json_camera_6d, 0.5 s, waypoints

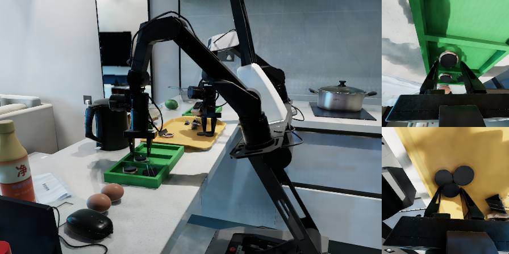R 82 15 1263, -1 100 6, -77 -5 64, 38. L -167 93 930, -2 99 16, 99 4 -10, 46. Camera 389, 0 -96 -28
{"right": {"position": [0.082, 0.015, 1.263], "rotation": [-0.641, 0.044, -0.766, -0.767, -0.047, 0.640], "gripper": 0.038}, "left": {"position": [-0.167, 0.093, 0.930], "rotation": [0.110, -0.158, 0.981, 0.994, 0.040, -0.105], "gripper": 0.046}}

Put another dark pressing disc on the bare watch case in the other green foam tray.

{"right": {"position": [0.082, -0.015, 1.257], "rotation": [-0.642, 0.048, -0.766, -0.767, -0.045, 0.640], "gripper": 0.028}, "left": {"position": [-0.167, 0.063, 0.922], "rotation": [0.111, -0.160, 0.981, 0.994, 0.036, -0.107], "gripper": 0.046}}
